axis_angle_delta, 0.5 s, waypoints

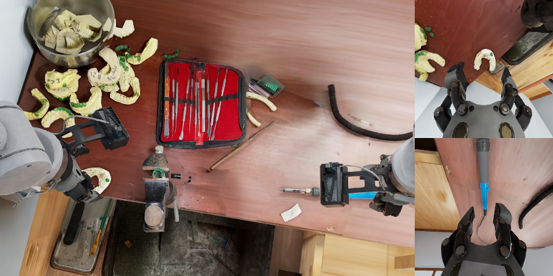R 445 -280 40, 0 0 -100, 99 12 0, 43. L 375 239 41, 11 -10 -99, -73 -69 -1, 78. Camera 237 -12 778, 33 6 -94, 18 -98 0

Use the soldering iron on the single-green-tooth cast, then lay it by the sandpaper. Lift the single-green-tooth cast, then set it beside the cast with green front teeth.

right position: 0.1 0.2 -2.6; rotation: 0.03 0.03 1.00 1.4; gripper: 3.9
left position: 0.0 -0.2 -2.7; rotation: 0.08 0.84 0.54 0.9; gripper: 7.3
